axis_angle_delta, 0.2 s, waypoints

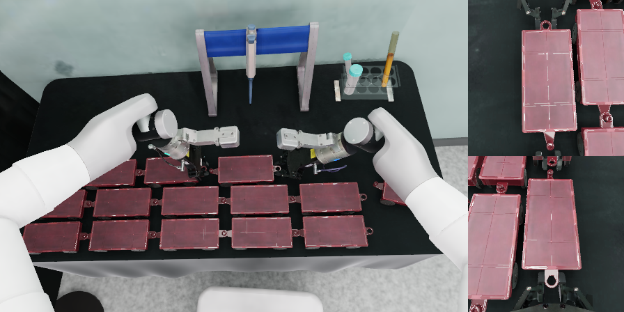R 473 -47 36, -4 70 -71, 100 6 0, 18. L 464 160 50, 2 -29 -96, -100 -6 0, 18. Camera 142 2 886, 39 8 -92, 5 -100 -7

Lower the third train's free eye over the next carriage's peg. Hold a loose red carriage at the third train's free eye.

right position: 0.2 0.0 0.1; rotation: 0.10 -0.68 -0.72 0.3; gripper: 0.0
left position: 0.0 -0.7 1.1; rotation: -0.99 0.10 -0.12 1.6; gripper: 0.0
